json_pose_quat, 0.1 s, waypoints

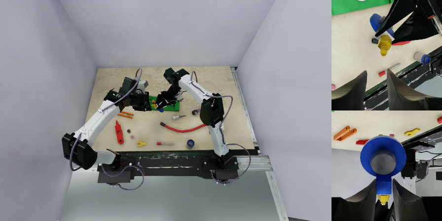R 306 54 166, -30 52 -80, -86 -50 -1, 22. L 265 107 208, 38 -51 -77, -33 -85 40, 31. Camera -163 8 966, 48 0 -88, -1 -100 -1
{"right": {"position": [0.306, 0.054, 0.166], "rotation": [0.162, -0.823, 0.471, 0.272], "gripper": 0.022}, "left": {"position": [0.265, 0.107, 0.208], "rotation": [0.243, 0.935, -0.117, 0.232], "gripper": 0.031}}

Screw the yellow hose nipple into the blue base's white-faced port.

{"right": {"position": [0.309, 0.049, 0.159], "rotation": [0.154, -0.827, 0.477, 0.256], "gripper": 0.009}, "left": {"position": [0.272, 0.105, 0.232], "rotation": [0.286, 0.937, 0.048, 0.197], "gripper": 0.032}}
